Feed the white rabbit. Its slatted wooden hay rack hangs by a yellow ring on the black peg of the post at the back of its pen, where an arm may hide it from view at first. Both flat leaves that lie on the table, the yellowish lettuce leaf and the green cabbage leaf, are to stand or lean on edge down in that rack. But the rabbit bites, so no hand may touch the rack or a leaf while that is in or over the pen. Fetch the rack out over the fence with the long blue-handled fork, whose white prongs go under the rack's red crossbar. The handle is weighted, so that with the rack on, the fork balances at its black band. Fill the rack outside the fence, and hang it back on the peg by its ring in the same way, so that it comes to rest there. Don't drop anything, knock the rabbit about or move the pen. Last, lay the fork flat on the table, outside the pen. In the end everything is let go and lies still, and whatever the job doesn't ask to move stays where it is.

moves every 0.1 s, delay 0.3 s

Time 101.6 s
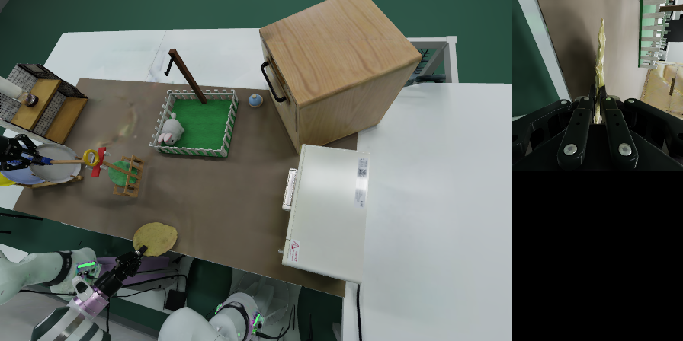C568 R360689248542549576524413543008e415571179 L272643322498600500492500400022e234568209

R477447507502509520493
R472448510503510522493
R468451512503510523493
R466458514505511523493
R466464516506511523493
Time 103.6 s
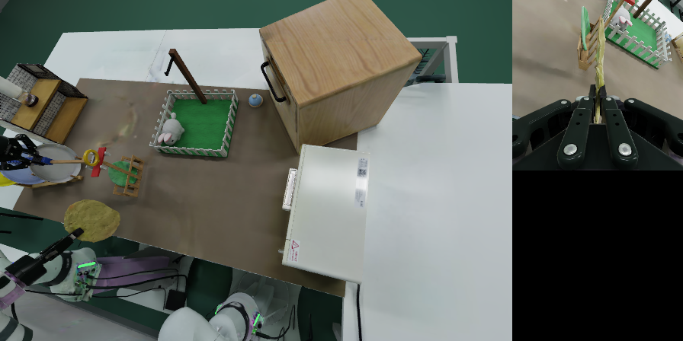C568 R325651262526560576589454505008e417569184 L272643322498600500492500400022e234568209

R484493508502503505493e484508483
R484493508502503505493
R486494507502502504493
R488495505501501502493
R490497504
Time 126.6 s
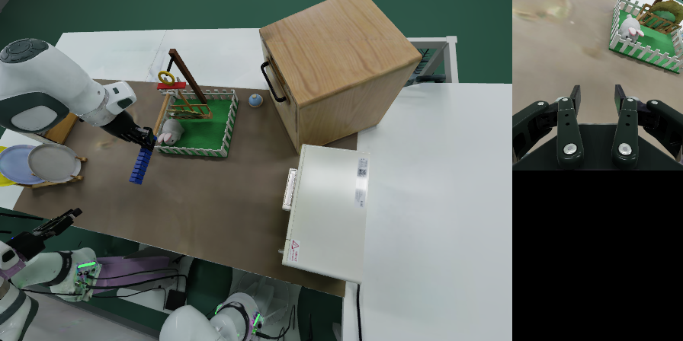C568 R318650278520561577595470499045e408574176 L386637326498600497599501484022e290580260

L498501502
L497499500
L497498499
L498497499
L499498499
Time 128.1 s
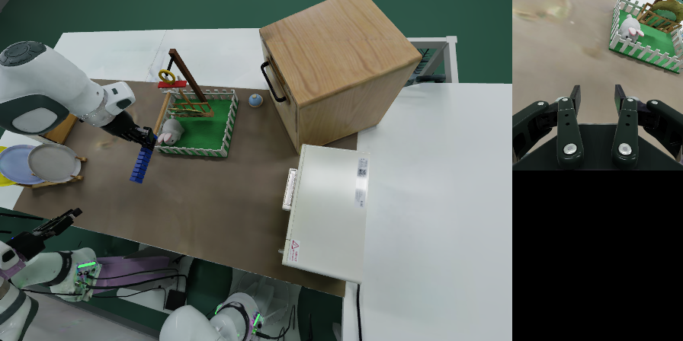C568 R318650278520561577595470499045e408574176 L386638327500600499598500482022e289579259

hold
hold
hold
hold
hold
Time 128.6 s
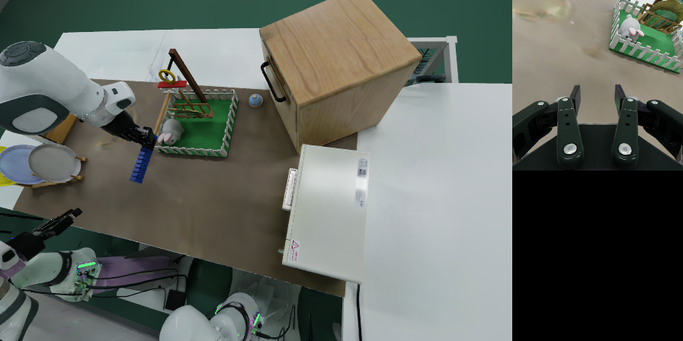C568 R318650278520561577595470499045e408574176 L386638327500600499598500482022e289579259

hold
hold
hold
hold
hold
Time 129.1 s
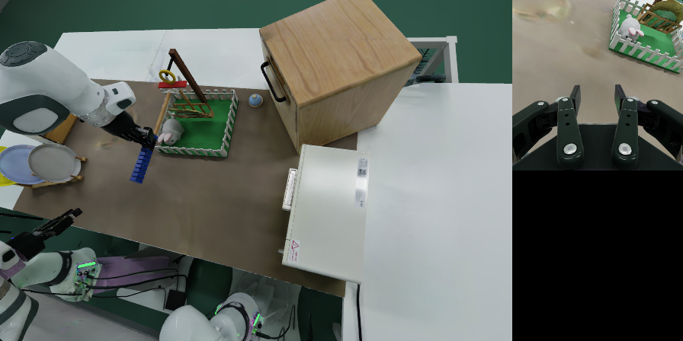C568 R318650278520561577595470499045e408574176 L386638327500600498598500482022e289579259

hold
hold
hold
hold
hold
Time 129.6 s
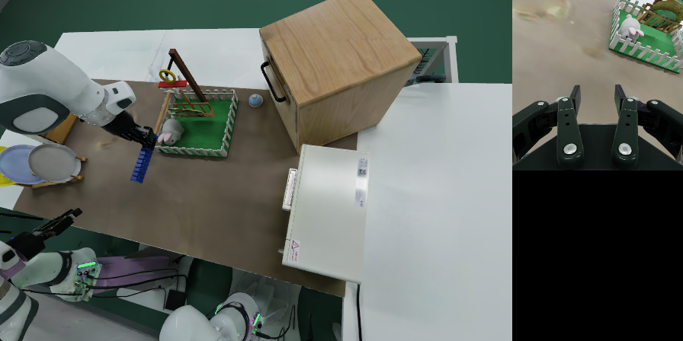C568 R318650278520561577595470499045e408574176 L386638327500600499598500482022e289579259

hold
hold
hold
hold
hold
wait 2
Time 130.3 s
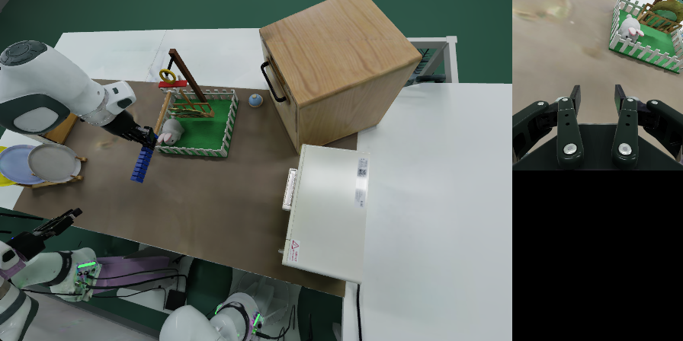C568 R318650278520561577595470499045e408574176 L386638327500600499598500482022e289579259

hold
hold
hold
hold
hold
hold
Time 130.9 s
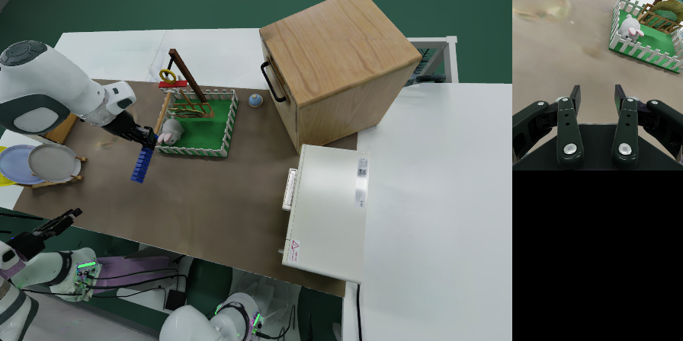C568 R318650278520561577595470499045e408574176 L386638327500600499598500482022e289579259

hold
hold
hold
hold
hold
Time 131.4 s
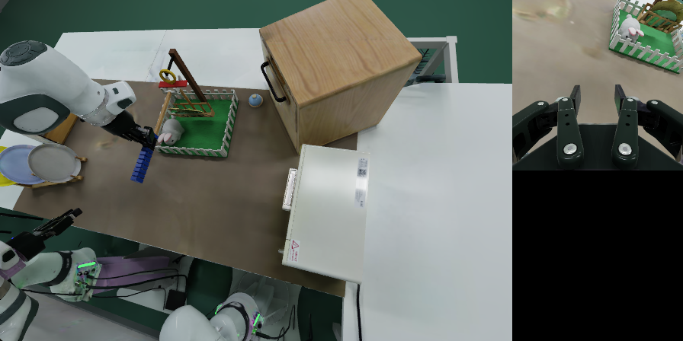C568 R318650278520561577595470499045e408574176 L386638327500600499598500482022e289579259

hold
hold
hold
hold
hold
hold
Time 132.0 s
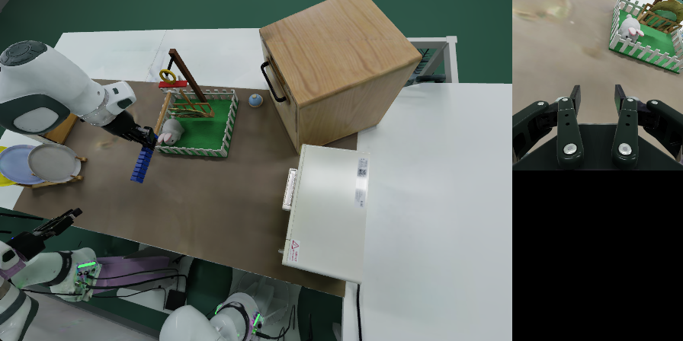C568 R318650278520561577595470499045e408574176 L386638327500600498598500482022e289579259

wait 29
L496501503500499500490
L493501506499498500490
L494501512
L495501517
L499501521
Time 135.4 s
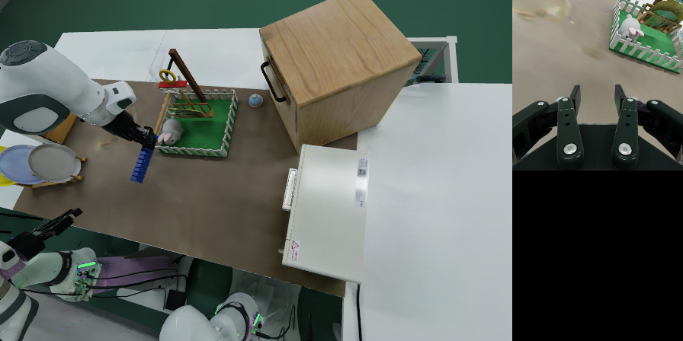C568 R318650278520561577595470499045e408574176 L386638327500600498598500483022e289579259

L503502523
L506502525
L507503525
L507503526
L506504527500503500490
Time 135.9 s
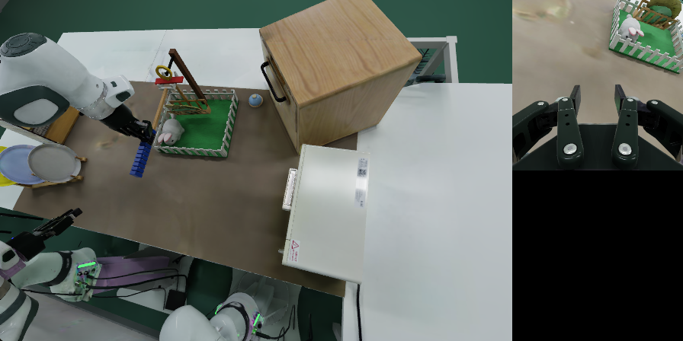C568 R318650278520561577595470499045e408574176 L384637333499600498599500486022e290581262

L505508522500504500490
L504512516500504500490
L503515511500504499490
L501516507500503499490
L501516507501503499490
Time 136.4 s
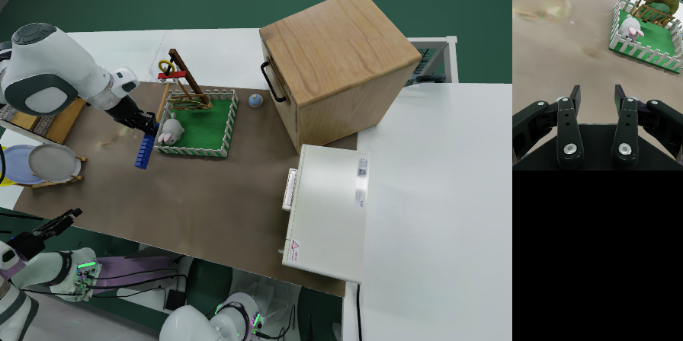C568 R318650278520561577595470499045e408574176 L386639339499600498599500487022e294586266

L501517506501503499490
L500519506501503499490
L500520505501503499490
L500519505501503499490
L499518505501503499490
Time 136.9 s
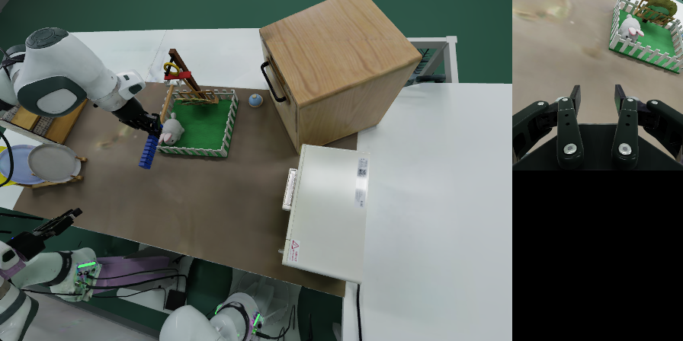C568 R318650278520561577595470499045e408574176 L386642340499600497599501487022e295588268

L499517505501503499490
L499517505501503499490
L498514504501503498490
L498511504501503498490
L498508504501503499490
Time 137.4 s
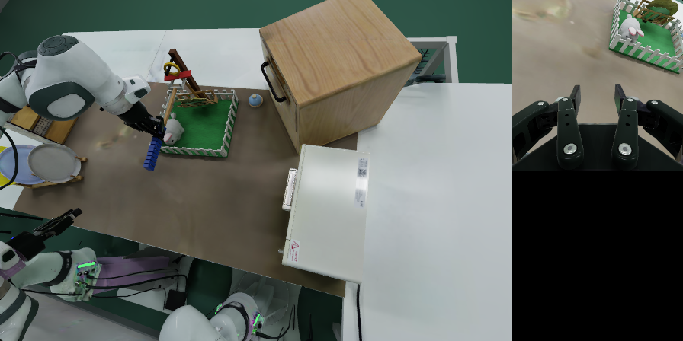C568 R318650278520561577595470499045e408574176 L386647341498600497599501486022e295588268

L497506503501503499490
L498505503501503499490
L498505503501503499490
L497505502
L497503501
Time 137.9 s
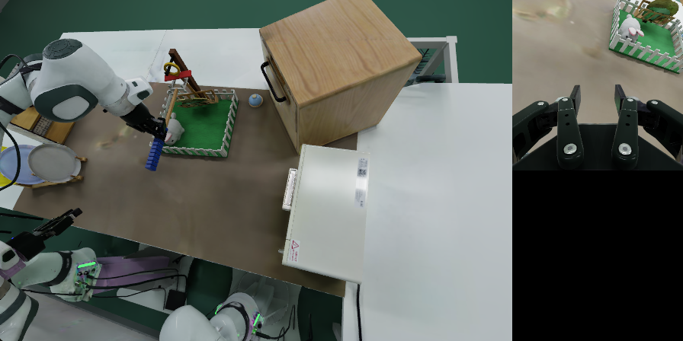C568 R318650278520561577595470499045e408574176 L387648341499600497599501486022e294588268

L497501499
L498499498
L499498498
hold
hold
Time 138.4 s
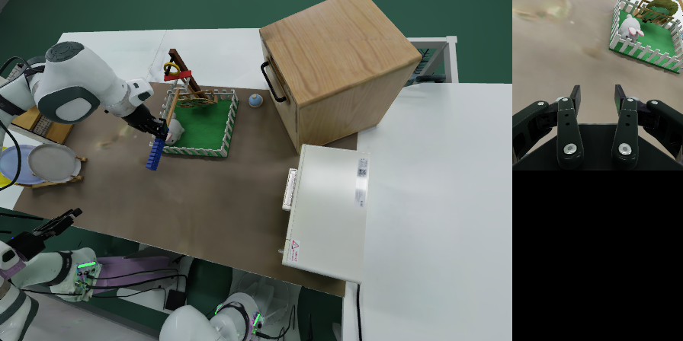C568 R318650278520561577595470499045e408574176 L386650342499600498599500484022e294587268

hold
hold
hold
hold
hold
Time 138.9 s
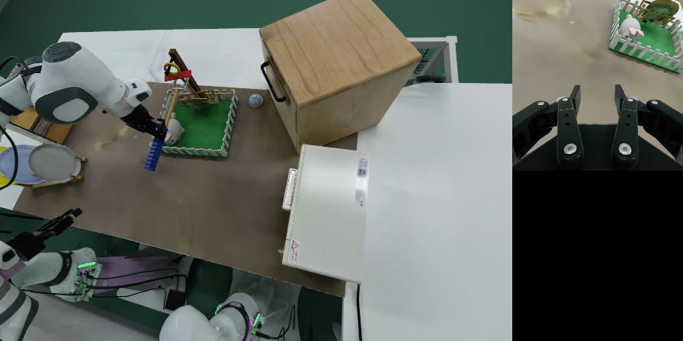C568 R318650278520561577595470499045e408574176 L386649341499600498599500484022e293586267

hold
hold
hold
hold
hold
hold
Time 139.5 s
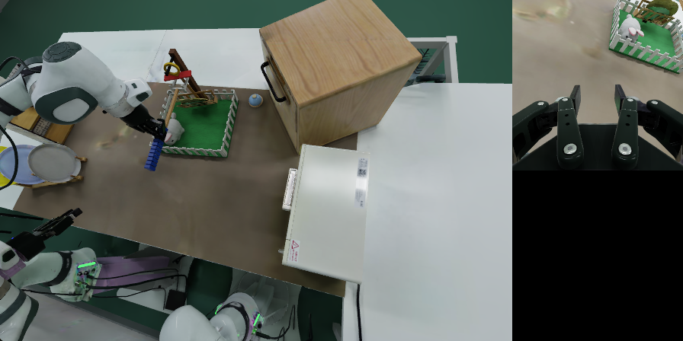C568 R318650278520561577595470499045e408574176 L386650341499600498599500484022e293586267

hold
hold
hold
hold
hold
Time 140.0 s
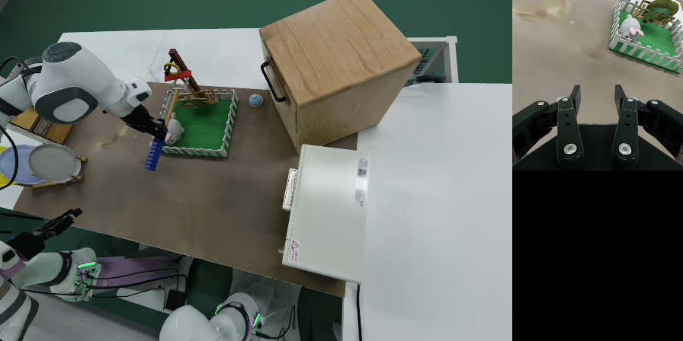C568 R318650278520561577595470499045e408574176 L386650341499600498599500484022e293586267

hold
hold
hold
hold
hold
hold
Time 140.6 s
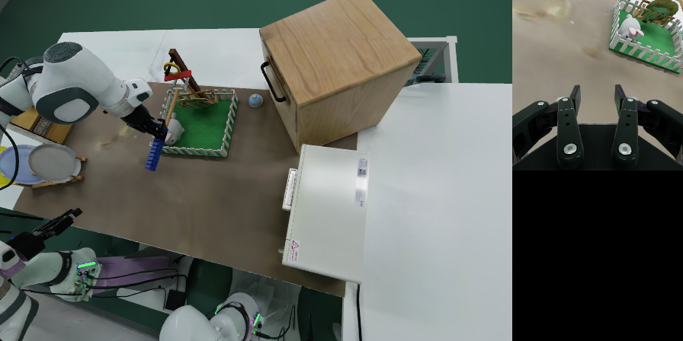C568 R318650278520561577595470499045e408574176 L386650342499600498599500484022e293586267

hold
hold
hold
hold
hold
